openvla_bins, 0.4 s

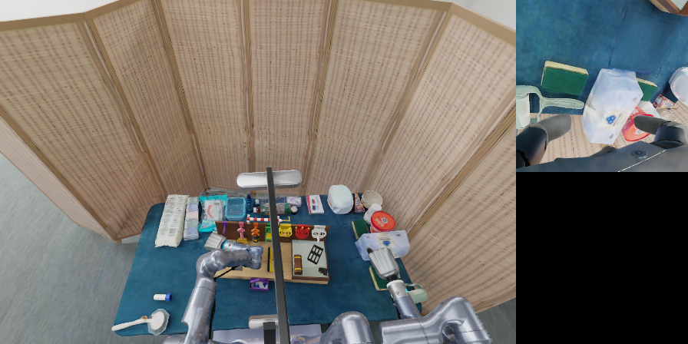R 495 365 1024, 18 33 93, -42 -82 38, 64, tips -15 87 132, -23 144 135, -28 81 85, -45 82 78, -63 85 73. L -179 351 1233, 21 24 95, -92 -28 27, 11, tips -6 95 113, 14 112 143, 16 84 79, 34 90 74, 51 88 66. Camera 1252, -2 -69 -73

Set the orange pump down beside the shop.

128 128 128 128 128 128 168 128 128 128 128 128 128 128 128 128 128 128 128 128 128 128 128 117 120 123 158 151 0 128 128 128 128 128 128 128 128 128 128 128 128 128 128 128
